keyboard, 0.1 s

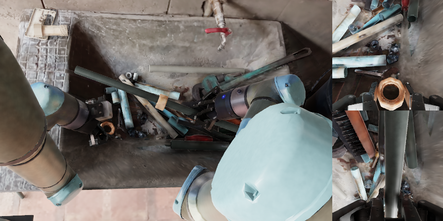R 187 829 350, -50 85 16, -30 0 -96, 23. L -66 910 318, 41 90 12, 18 5 -98, 46. Camera 989, 11 91 39, 99 -12 0

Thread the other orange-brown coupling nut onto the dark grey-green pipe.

R> x23 L> a11 r20 k3 q4 l1 x40
